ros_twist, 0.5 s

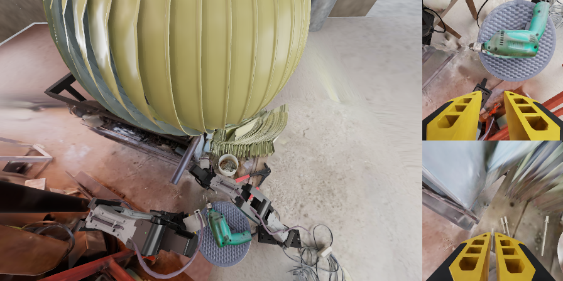R 334 122 13, 67 14 -73, 22 -98 1, 4. L 8 123 214, 16 -27 -95, -85 -52 1, 30. Camera 53 5 887, 48 11 -87, 12 -99 -6

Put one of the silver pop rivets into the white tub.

right_twist: {linear: {x: -0.036, y: -0.042, z: 0.160}, angular: {x: -0.09, y: 0.05, z: 0.19}}
right_gripper: {position: 0.000}
left_twist: {linear: {x: 0.000, y: 0.000, z: 0.000}, angular: {x: 0.00, y: 0.00, z: 0.00}}
left_gripper: {position: 0.030}
